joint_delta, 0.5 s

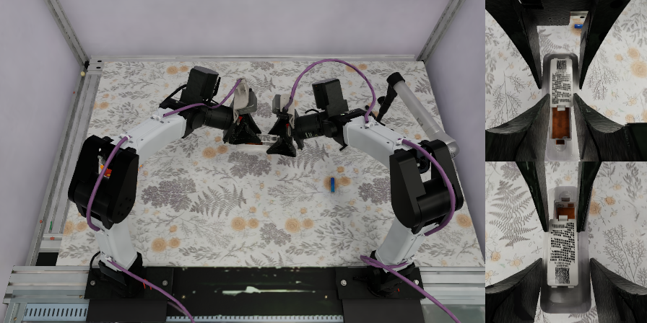R joints 20 101 65 -12 -58 -42, 335 -44 134, 4 92 -40, 100 -5 -2, 46. L joints -26 105 75 -12 60 37, 336 -10 169, -5 -94 -34, -100 4 2, 22. Camera -184 21 976, 48 1 -88, 0 -100 -1

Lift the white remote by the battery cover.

R500500500500500500486 L500505486522500499490
